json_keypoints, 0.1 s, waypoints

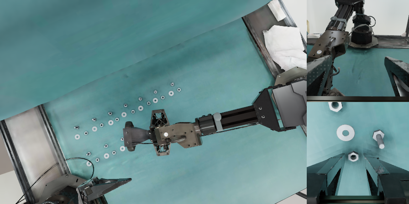R 98 63 15, 1 -1 -100, 95 -31 1, 21. L 8 183 307, 3 -100 3, -100 -3 1, 62. Camera 136 75 760, 10 -5 -99, -42 -91 0
{"right": {"points": [96.4, 64.2, 135.4, 78.4, 68.9, 15.1, 117.1, 56.2, 15.7]}, "left": {"points": [4.8, 303.2, 303.0, -32.8, 182.1, 307.2, 49.6, 184.5, 306.7]}}

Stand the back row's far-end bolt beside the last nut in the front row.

{"right": {"points": [96.5, 64.6, 137.6, 78.2, 70.0, 17.3, 117.2, 57.3, 17.8]}, "left": {"points": [4.8, 303.2, 303.6, -32.8, 182.1, 307.8, 49.5, 184.5, 307.5]}}
